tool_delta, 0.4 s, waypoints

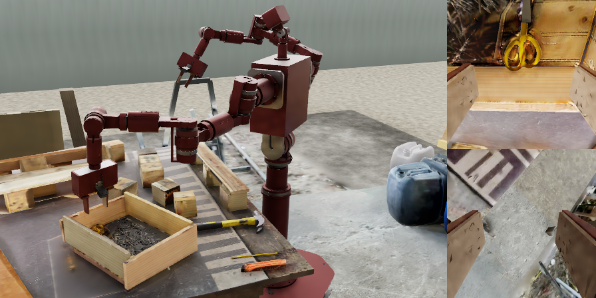R -210 507 2378, -48 85 -21, -81 -34 48, 46. L -416 700 1376, -9 99 8, -67 0 -74, 62. Base. Camera 830, 0 34 94, 100 0 0

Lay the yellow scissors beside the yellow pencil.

R500500500500500500499 L497500592500500500501 B500500500
